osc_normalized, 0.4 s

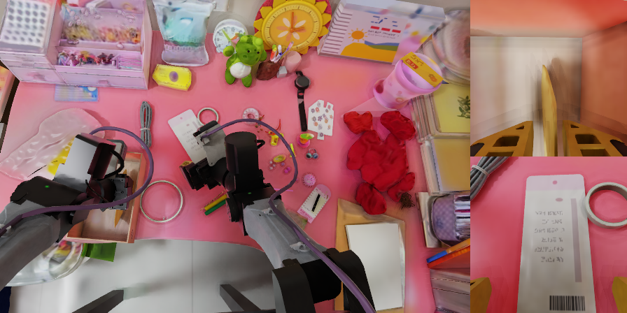R 379 -103 33, 58 39 -72, 52 -85 -4, 87. L 303 80 42, 26 -21 -94, -12 -98 18, 16. Camera 169 -63 755, 27 -14 -95, -4 -99 14

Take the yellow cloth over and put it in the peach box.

[-0.007, -0.002, -0.093, 0.000, 0.005, -0.002, -0.89, 0.010, 0.072, 0.004, 0.110, -0.015, -0.008, 0.65]
